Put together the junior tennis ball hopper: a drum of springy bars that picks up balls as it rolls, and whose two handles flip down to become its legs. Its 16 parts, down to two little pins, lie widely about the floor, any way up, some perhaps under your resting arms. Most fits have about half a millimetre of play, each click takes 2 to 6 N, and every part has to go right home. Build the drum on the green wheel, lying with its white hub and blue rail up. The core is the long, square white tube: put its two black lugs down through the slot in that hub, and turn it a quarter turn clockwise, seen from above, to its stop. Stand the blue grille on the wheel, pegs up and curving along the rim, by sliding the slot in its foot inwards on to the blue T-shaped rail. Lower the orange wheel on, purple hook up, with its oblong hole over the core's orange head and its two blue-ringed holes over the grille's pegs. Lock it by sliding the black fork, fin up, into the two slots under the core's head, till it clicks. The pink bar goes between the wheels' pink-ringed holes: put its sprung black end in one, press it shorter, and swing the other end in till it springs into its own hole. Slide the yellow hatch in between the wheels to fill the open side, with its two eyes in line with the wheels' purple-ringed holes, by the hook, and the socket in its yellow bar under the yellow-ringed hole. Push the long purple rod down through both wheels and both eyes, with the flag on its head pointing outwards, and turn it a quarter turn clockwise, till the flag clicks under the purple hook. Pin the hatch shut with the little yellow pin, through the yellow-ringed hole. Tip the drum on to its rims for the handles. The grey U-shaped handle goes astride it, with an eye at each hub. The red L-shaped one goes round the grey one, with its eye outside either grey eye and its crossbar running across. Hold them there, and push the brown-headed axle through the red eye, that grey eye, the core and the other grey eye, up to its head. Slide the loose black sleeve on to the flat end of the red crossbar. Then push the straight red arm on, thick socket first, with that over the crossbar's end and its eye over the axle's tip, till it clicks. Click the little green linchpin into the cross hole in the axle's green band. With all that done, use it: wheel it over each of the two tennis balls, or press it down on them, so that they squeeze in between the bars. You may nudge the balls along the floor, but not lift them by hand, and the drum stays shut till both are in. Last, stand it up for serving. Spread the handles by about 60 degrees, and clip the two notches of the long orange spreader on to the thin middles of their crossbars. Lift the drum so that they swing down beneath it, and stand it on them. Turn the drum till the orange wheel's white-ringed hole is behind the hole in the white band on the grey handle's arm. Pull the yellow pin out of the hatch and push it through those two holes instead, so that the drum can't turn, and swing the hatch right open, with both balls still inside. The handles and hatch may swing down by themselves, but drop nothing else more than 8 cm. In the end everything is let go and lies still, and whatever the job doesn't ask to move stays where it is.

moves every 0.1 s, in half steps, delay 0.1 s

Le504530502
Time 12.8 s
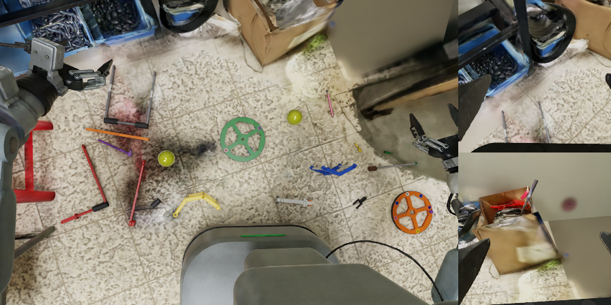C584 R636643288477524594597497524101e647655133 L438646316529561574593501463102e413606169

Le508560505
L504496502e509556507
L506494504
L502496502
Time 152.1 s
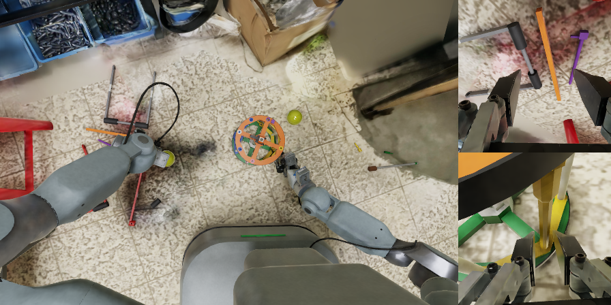C584 R572768269470569566591499542019e656665176 L436737272471594519462507408050e423590221

L405584478498502520500
L405584478498502520500
L411580481499500518500e515570513
L419576485499500514500e515572507
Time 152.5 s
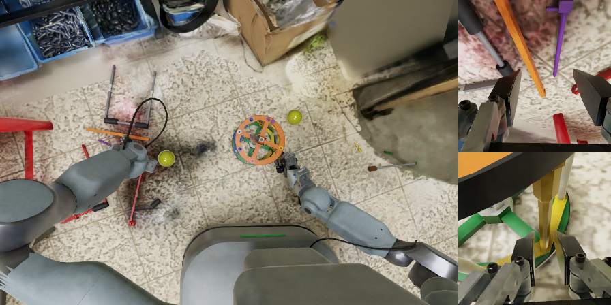C584 R572768269470569566591499542019e656665176 L417754268459589519460501409050e427602226

L448554496499500508500
L474532502
L491520509
L492518505
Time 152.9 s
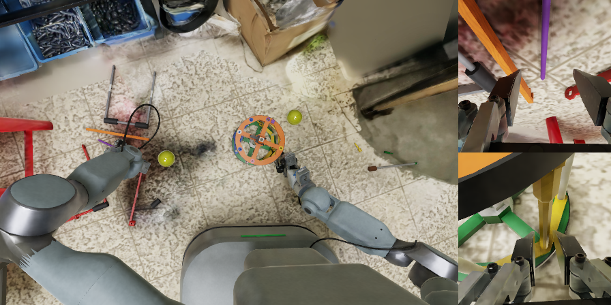C584 R572768269470569566591499542019e656665176 L408764267455587519459499409050e429611228

L496510502
hold
hold
hold
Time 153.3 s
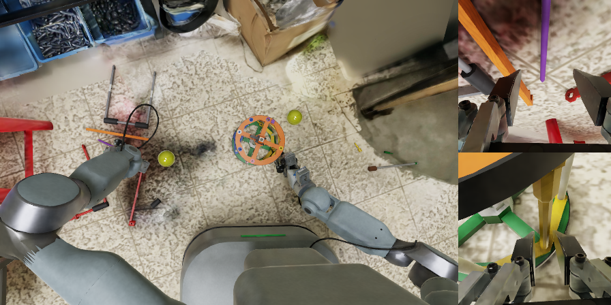C584 R572768269470569566591499542019e656665176 L407765268455587519460499409050e430613228

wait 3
L494520505500500500470
L485534507500500500470
L479532506500500500479
L480524504500498500495
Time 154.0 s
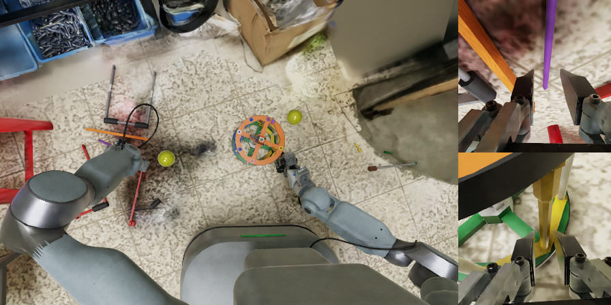C584 R572768269470569566591499542019e656665176 L406770269456588519459499409023e431616229

L486516505
L492514505
L492512503
L492512503
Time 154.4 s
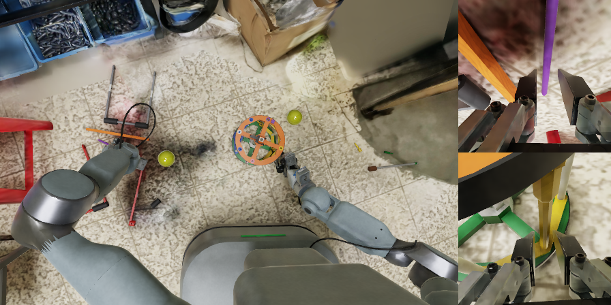C584 R572768269470569566591499542019e656665176 L403773269455588519460499408020e433620230

L492512503
L492512503
L492512503
L494508502500500502480
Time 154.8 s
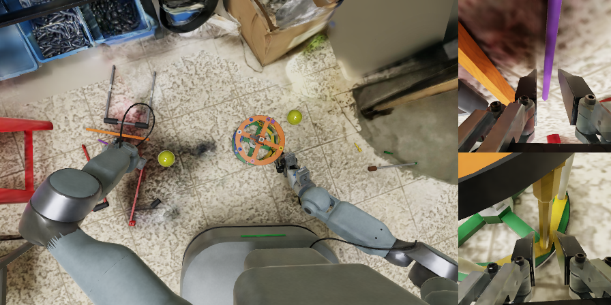C584 R572768269470569566591499542019e656665176 L402776270455588519460499408020e434622230

L496502502500500502480
L498500500500500500489
L498500500500500500494
L498500500500500500494
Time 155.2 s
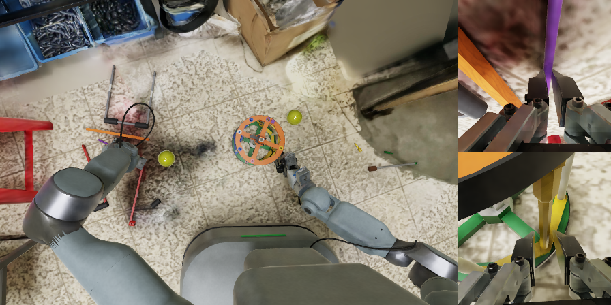C584 R572768269470569566591499542019e656664176 L402777270455587519460499408007e435623230

L498500500500500500494
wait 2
R505490490 L500488500
R510478481 L500476500
R514472471 L498466500
R512468471 L498464500
R517456483505492490521 L528460502498496496494
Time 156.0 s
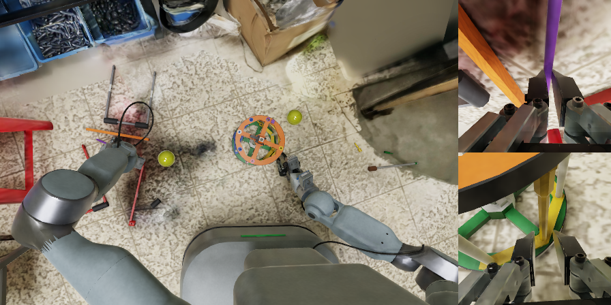C584 R574764265470569566591499542019e660661174 L402772270455587519460499408007e433619230

R524446496511484483521 L556456506495492494494
R531432519518476471514 L595458516491490487494
R533424533523468462500 L617458521487486483494
R531416543525466460500 L630458527487486481494
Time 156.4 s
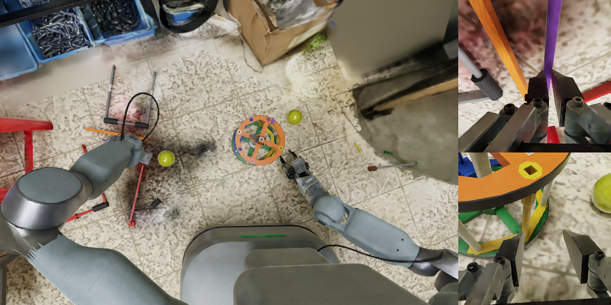C584 R580752265473568568582479553039e667654175 L414764270459591510467495406007e431611231

R533418541525468460500e536456523 L630456531489488481494e503482510
R531420539525466460500e536454521 L625456522488490479494e502488506
R535422539523466460500 L625458522488490477494
R537420541525468458500 L622456524486492479494
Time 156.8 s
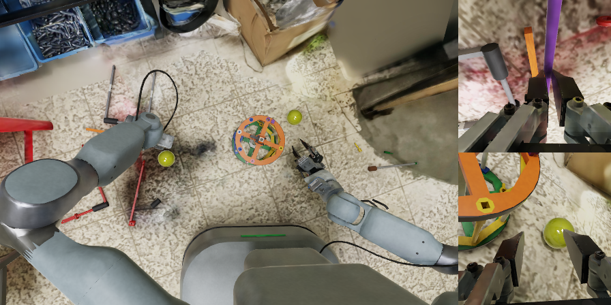C584 R588736274476563574555446564039e675644180 L440755274473596497475490404007e433607234

R535420539525466458500 L626456526486494477494
R531422535523466460500 L622456526488496477494e517502517
R537422539523468460500 L616456525488496477494e517508515
R531422537523468460500 L623458522486498475494
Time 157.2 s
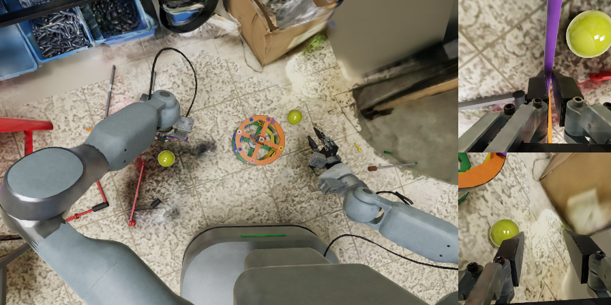C584 R596720282475556579518422560039e683631186 L466746278490598485478483404007e437606239

R529420536523468458500 L619460522486500475494
R513414533523464466500 L617458521486502475494
R503406534522458474500e521428488 L615458523488502477494
R491396531520454478500e520426480 L616460523488504475494e536526523
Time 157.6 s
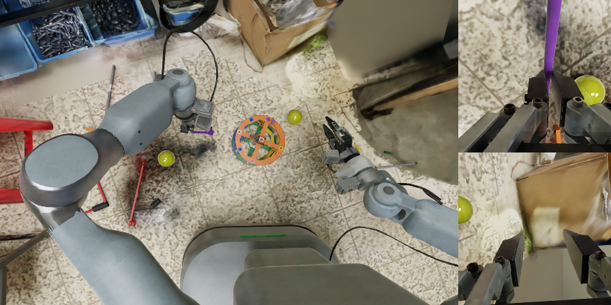C584 R599703289468550581480413545039e688617188 L491738281508596474474477406007e443608244

R483386533520452478500 L617460519486508475494e540532523
R473378534522450480500 L619460520486508473494
R475376536522450480500 L621458522488508473494
R473378534522450480500 L615460523488510475494
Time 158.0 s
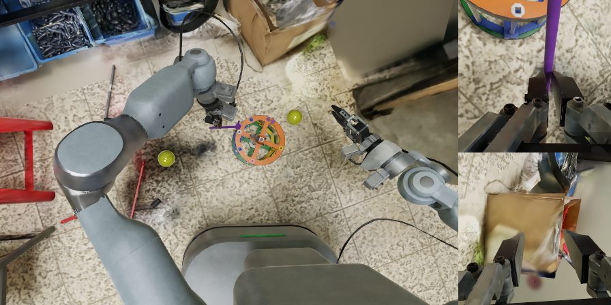C584 R594681294446546571454414520039e691604185 L517729285525590463463474411007e453613250

R473380534524452478500 L615462521490512475494
R462386523523456490500 L615462521490512473494
R447390510522456504500 L613462521490514473494
R430402492519458514500 L563480517495506486494
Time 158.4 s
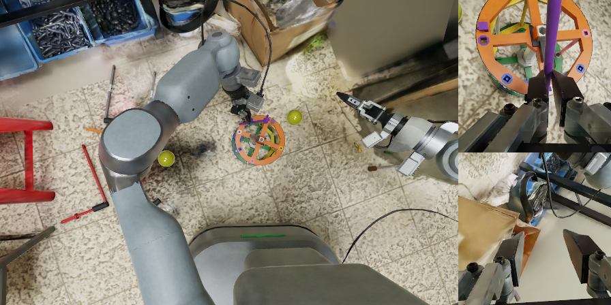C584 R584655297424540552445418484039e691603187 L545719288539578451447476419007e468618256

R425406486518460520500 L515496511
R417408479516458521500 L490502503
R417408479516460521500e477568558 L496502500e507482507
R454444492511478513500e485546535 Le507484509
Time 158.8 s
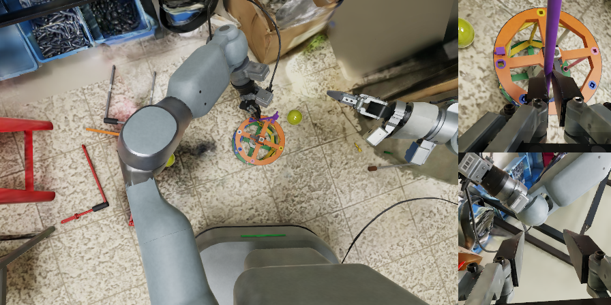C584 R568638292408525532464415462039e689609193 L547718289541577451447476418007e473620258

R492484503504496504500 L492502501
R504504504
hold
hold
